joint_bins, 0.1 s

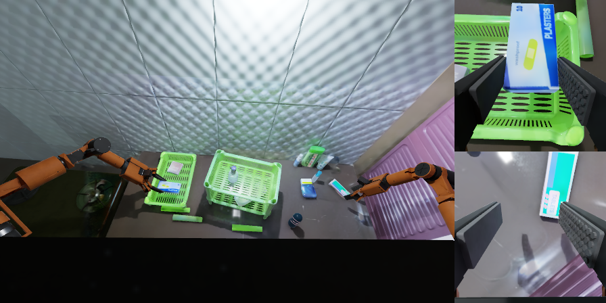R joints 121 -45 -108 -56 60 77 -56, 439 -576 86, 18 17 -97, 65 -76 -1, 56. L joints -113 -58 139 -75 -76 60 79, 460 301 112, -4 -56 -83, -100 7 0, 47. Torso joints 197. Base. Camera 57 0 944, 59 0 -81, 1 -100 0

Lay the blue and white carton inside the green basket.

129 127 128 134 127 125 129 192 128 128 128 128 128 128 128 156 128 128 128 128
